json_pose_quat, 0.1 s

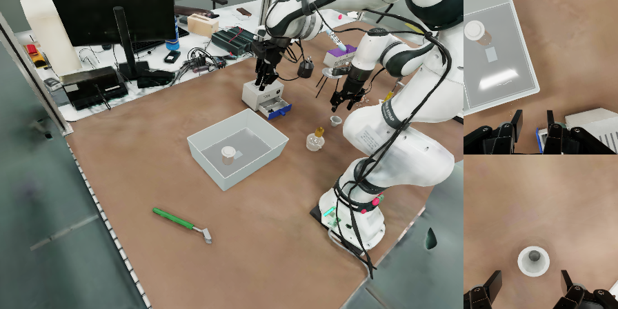R 298 136 91, 1 -1 -100, -39 -92 0, 77. L 526 466 214, 7 24 -97, 95 -30 0, 36. Camera -57 1133 788, 48 -45 -76, -62 -78 7
{"right": {"position": [0.298, 0.136, 0.091], "rotation": [0.003, 0.980, -0.201, 0.003], "gripper": 0.077}, "left": {"position": [0.526, 0.466, 0.214], "rotation": [0.076, -0.799, -0.588, -0.100], "gripper": 0.036}}

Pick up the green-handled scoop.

{"right": {"gripper": 0.078}, "left": {"position": [0.523, 0.495, 0.228], "rotation": [0.066, -0.726, -0.680, -0.077], "gripper": 0.035}}
